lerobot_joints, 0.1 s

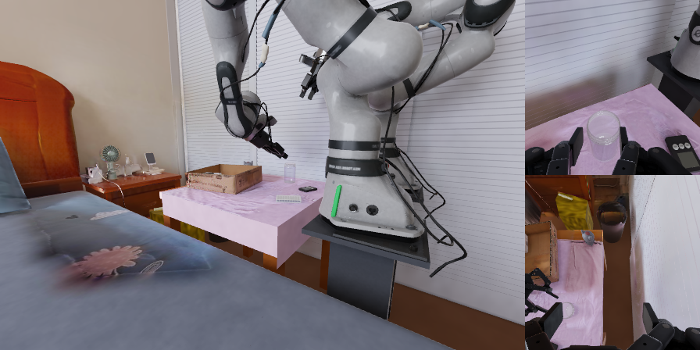R joints -2 -64 -9 -163 -7 128 -5, 350 -276 395, 48 -2 -88, -2 -100 1, 89. L joints 50 45 -67 -136 -18 138 117, 369 -98 127, -42 -70 -58, -87 49 3, 45. Camera -120 759 234, 56 -80 -19, -82 -57 0
{"right_j1.pos": -2.3, "right_j2.pos": -63.8, "right_j3.pos": -9.1, "right_j4.pos": -163.4, "right_j5.pos": -6.8, "right_j6.pos": 128.1, "right_j7.pos": -5.0, "right_grip.pos": 100, "left_j1.pos": 49.9, "left_j2.pos": 44.7, "left_j3.pos": -67.0, "left_j4.pos": -136.1, "left_j5.pos": -17.5, "left_j6.pos": 138.4, "left_j7.pos": 117.3, "left_grip.pos": 51}

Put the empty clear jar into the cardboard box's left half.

{"right_j1.pos": -2.3, "right_j2.pos": -63.8, "right_j3.pos": -9.1, "right_j4.pos": -163.4, "right_j5.pos": -6.8, "right_j6.pos": 128.1, "right_j7.pos": -5.0, "right_grip.pos": 100, "left_j1.pos": 50.6, "left_j2.pos": 45.5, "left_j3.pos": -67.9, "left_j4.pos": -137.0, "left_j5.pos": -17.6, "left_j6.pos": 139.7, "left_j7.pos": 118.4, "left_grip.pos": 51}
